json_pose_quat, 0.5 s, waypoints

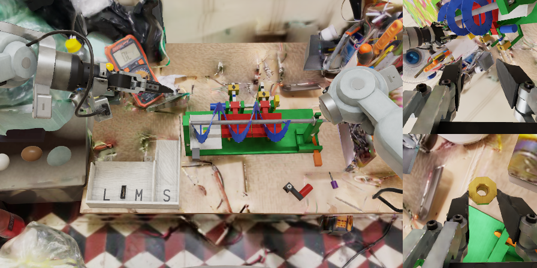R 558 -282 80, 44 -23 -87, -84 -45 -31, 28. L 504 130 231, 12 -87 -49, 50 48 -72, 35. Camera 103 46 844, 44 1 -90, 1 -100 -1
{"right": {"position": [0.558, -0.282, 0.080], "rotation": [0.025, -0.811, 0.525, -0.257], "gripper": 0.028}, "left": {"position": [0.504, 0.130, 0.231], "rotation": [0.182, 0.194, 0.840, -0.474], "gripper": 0.035}}

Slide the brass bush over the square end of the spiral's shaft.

{"right": {"position": [0.523, -0.282, 0.103], "rotation": [0.319, -0.804, 0.452, -0.218], "gripper": 0.000}, "left": {"position": [0.504, 0.129, 0.231], "gripper": 0.036}}
